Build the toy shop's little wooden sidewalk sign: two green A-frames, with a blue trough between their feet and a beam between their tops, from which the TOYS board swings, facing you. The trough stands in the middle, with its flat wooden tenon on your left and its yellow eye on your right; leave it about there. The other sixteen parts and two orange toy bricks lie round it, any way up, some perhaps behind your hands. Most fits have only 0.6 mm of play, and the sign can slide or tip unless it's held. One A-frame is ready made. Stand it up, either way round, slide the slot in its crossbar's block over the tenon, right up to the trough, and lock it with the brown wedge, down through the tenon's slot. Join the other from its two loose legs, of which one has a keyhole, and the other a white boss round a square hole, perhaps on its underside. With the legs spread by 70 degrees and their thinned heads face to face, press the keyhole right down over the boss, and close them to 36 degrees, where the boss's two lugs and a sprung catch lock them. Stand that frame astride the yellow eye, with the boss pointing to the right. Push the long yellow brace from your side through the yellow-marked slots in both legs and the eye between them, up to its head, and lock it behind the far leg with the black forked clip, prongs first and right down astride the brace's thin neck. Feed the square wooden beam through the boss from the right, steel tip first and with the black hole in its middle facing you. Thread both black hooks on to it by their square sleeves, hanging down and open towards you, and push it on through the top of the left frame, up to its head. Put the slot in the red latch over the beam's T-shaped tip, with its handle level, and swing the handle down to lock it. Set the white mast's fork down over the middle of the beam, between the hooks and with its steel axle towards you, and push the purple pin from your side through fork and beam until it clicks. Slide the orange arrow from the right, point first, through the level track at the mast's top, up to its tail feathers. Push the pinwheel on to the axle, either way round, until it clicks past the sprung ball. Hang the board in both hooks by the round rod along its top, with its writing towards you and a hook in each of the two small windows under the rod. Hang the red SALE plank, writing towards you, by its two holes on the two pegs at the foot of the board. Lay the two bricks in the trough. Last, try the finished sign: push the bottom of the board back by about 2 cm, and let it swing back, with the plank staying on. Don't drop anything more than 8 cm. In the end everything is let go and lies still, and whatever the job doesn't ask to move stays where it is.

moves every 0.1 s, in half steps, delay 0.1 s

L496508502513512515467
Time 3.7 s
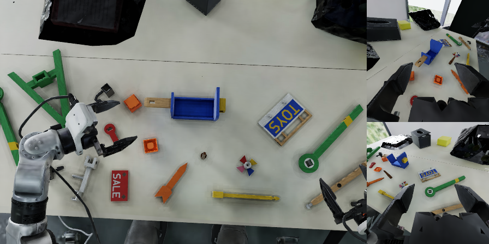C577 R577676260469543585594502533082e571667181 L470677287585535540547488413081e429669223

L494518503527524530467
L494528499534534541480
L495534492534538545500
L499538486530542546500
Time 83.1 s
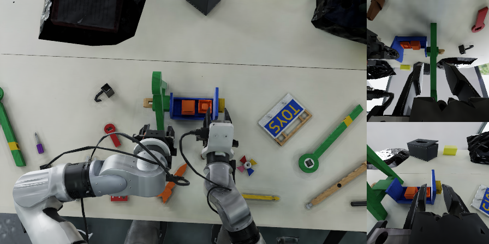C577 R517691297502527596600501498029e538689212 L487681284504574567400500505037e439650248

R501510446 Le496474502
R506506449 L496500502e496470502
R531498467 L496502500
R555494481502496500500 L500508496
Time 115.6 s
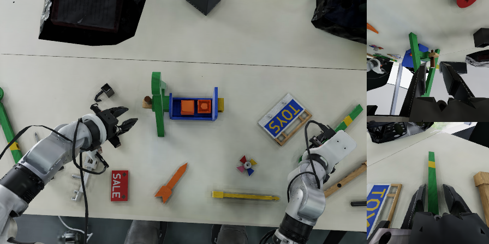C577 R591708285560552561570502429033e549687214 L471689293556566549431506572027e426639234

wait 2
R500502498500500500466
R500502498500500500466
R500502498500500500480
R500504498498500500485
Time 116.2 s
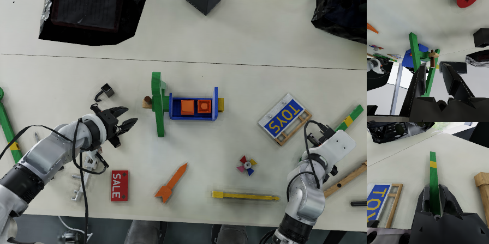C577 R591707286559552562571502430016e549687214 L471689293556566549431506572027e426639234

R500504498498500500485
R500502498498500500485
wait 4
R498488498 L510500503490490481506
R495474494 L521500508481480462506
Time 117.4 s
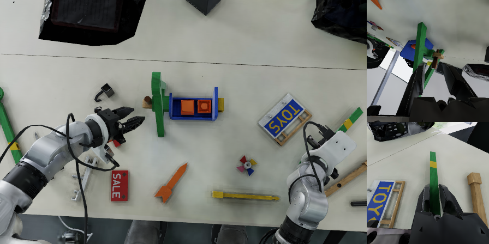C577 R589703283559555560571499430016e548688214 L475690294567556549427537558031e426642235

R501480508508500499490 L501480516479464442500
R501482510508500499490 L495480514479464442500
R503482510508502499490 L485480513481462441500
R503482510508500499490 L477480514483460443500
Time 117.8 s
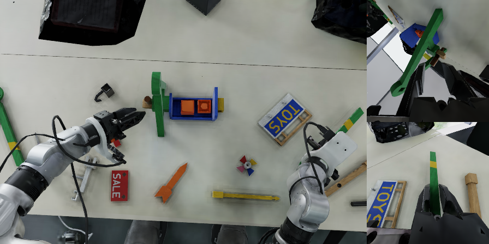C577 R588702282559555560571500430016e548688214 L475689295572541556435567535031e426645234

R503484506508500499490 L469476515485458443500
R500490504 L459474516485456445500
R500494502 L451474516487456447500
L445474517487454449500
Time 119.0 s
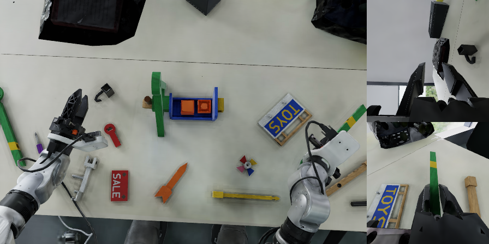C577 R589700283559552561571502430016e548687214 L442682304524504597509599493031e422649226

L381494512502442458500
L382498506502444456500e499518488
L383506498500444456500e499520486
L385506494502446454500
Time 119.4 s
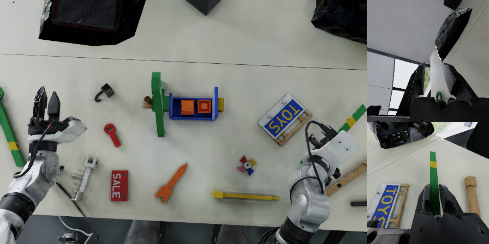C577 R589700283559552561571502430016e548687214 L422683305491503600535594500031e422651225

L393510489502448452500
L396522481500450450500
L405532472499454448500
L413536467499456448500
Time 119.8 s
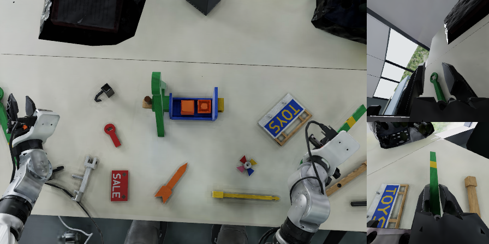C577 R589700283559552561571502430016e548687214 L405688302463511592558580514031e422654223

L425540464499460444500
L433540464501462442500
L449540462503466440500
L458538461503470438500
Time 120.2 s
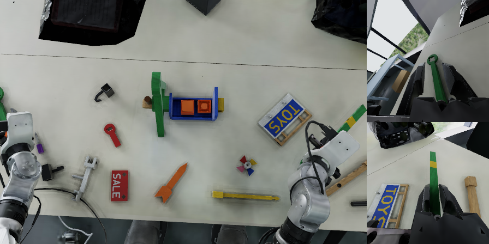C577 R589700283559552561571502430016e548687214 L393696296449528581577557529031e422655221

L473528466506478435500
L483518471508482435500
L494498482513488441500
L507488491515494444500
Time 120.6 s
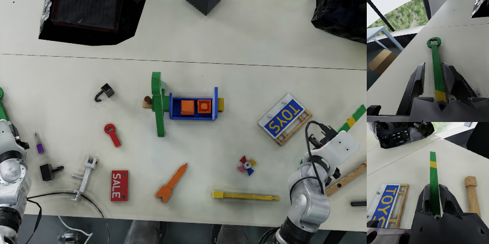C577 R589700283559552561571502430016e548687214 L389703289452546575588525541031e421655218

L510486497512498459500
L506488499510498473500
L502490502505500490500e499502490
L500492500e499504492
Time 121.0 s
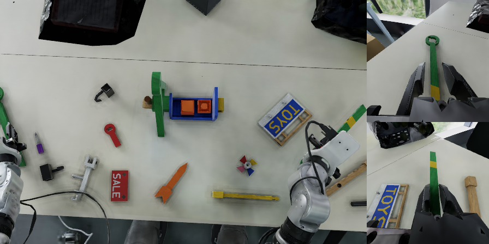C577 R589700283559552561571502430016e548687214 L391702288462551577590501544031e420652216

L498492502
L498492502
L498496500
hold
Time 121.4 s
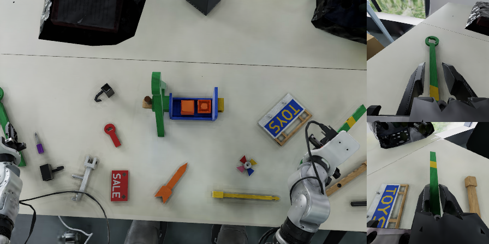C577 R589700283559552561571502430016e548687214 L391702288462551577590500544032e421654215

hold
L493508509
L489520517
L485530517
L485536509
L487530507
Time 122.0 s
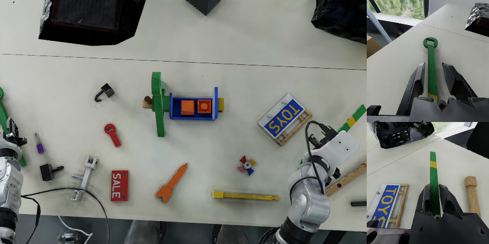C577 R589700283559552561571502430016e548687214 L390704292463550578590499544032e422657218

L490520503
L492518501
L494516505
L497518508
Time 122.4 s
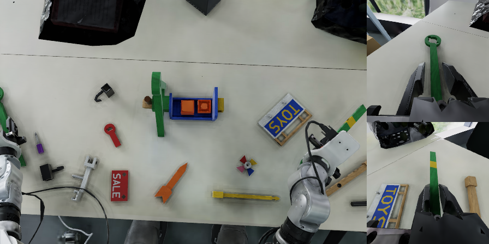C577 R589700283559552561571502430016e548687214 L389707293462550578590500544032e424660221

L495520507
L497520506
L496516502
L500510500
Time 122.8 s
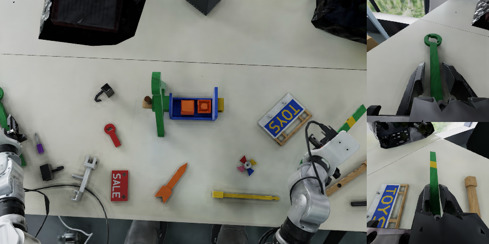C577 R589700283559552561571502430016e548687214 L388709295462550578590500544032e425662224

L502506500
L506504501
L506506501
L504506502
L504504500
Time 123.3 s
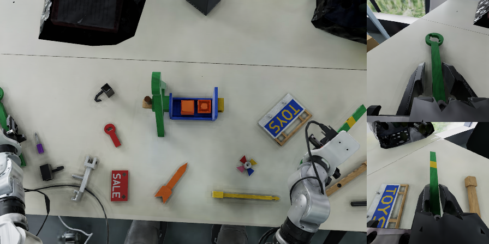C577 R589700283559552561571502430016e548687214 L387709295462550577590500544032e426663224

L504504500
L504504500
L502504498
L502504498
L502504498
L500504498
L502504498
L500504498
L500502498
L500500498
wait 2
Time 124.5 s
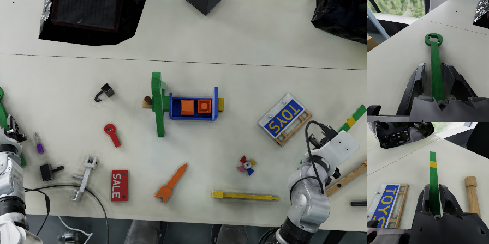C577 R589700283559552561571502430016e548687214 L388709295462550578590501544032e426663224

hold
hold
L498500498500498500467
L498498500500498500467
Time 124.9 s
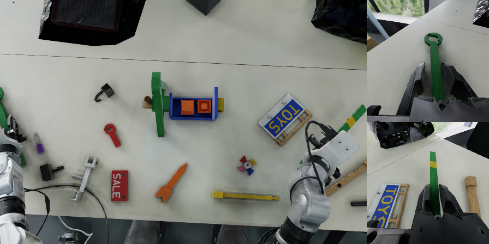C577 R589700283559552561571502430016e548687214 L388709295462551578590501543025e426663224

L500498500500500500480
L500500500500500500484
L500500500500500500484
L498498500500500500484
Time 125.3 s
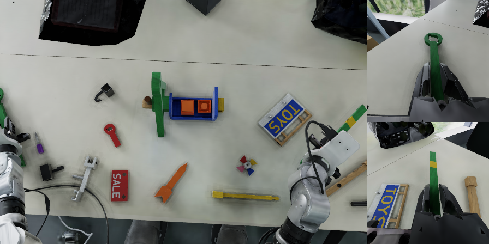C577 R589700283559552561571502430016e549687214 L388709295462551577590501544015e425662224

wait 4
R494454529513488483490 L505474493
R487406557525476468490 L511446487
R474372573536466455490 L512448495
R460366574538462453490 L514456517510500499490
R447378561534462449490 L506476518510498499490
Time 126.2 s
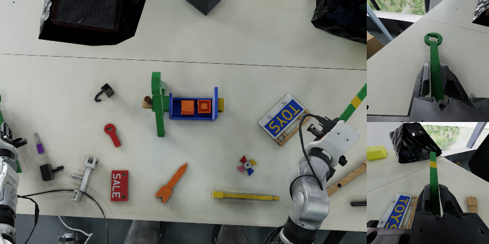C577 R586685292557532576580497441016e552686215 L388706291463554575590502543015e422657219

R442384549529464445490 L499478512508500501490
R439404533525468442490 L495478512508500503490
R440416523523470438490 L495478512508500503490
R447438511518478434490 L495482510506500503490
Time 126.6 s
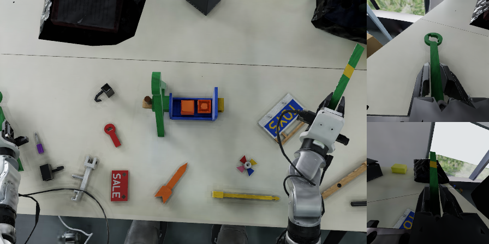C577 R575668300544502590588478458016e558683215 L389705292463553576590501544015e422657219

R454454502516484430490 L498490504
R461470495514488431490 L498494502
R463476491514488431490 L498496500
R457474490516486430490
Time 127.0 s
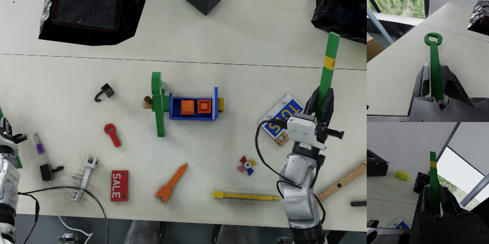C577 R566661300529480594577447465016e564680212 L389703293462551577590501544015e422657220

R449472492518482432490
R437468495520476434490
R429468496519472438490
R421464497519466440490
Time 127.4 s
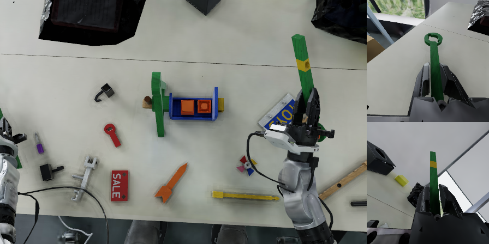C577 R556658298504464593556424468016e569676211 L389703293462551577590501544015e422657220

R415464497517462442490
R413468496513460443490
R411472492511460443490
R414478485509462443490 L518490498499514486490
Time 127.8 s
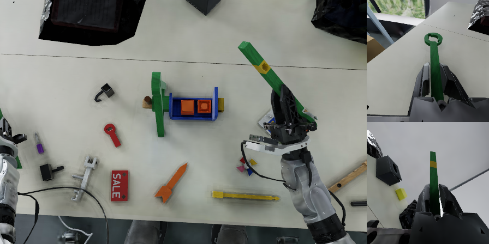C577 R540653297468461586535410472016e573670214 L389703293462551577590501544015e422656219

R416482483509464443490 L536478495496528474490
R422488481509466443490 L568474500497540460490
R426492476509466441490 L595478508498546452490
R435502474509468439490 L619480512501548448490
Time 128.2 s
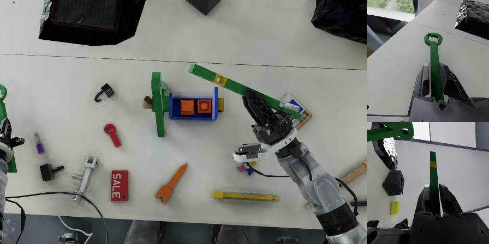C577 R524652293436474573508404473016e576663219 L395699292483557581595489528015e421651218

R443506473509472437490 L629478509502548450490e499504492
R453514472511476437490 L643476504504550449490e499512490
R462518473511478437490 L646468499506552451490
R472526474513482437490 L650462489506554453490
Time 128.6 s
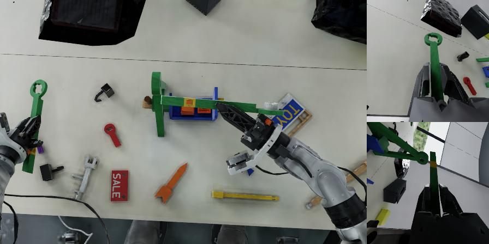C577 R513655287418500557477408467016e577655223 L416696293523555580592461500015e420650217

R480530478512484435490 L652464475504554453490
R494534482514488434490 L649460461504554451490
R503536486516490434490 L642458447502554454490e501522488
R515538491518492434490 L629456435502552452490e503526484
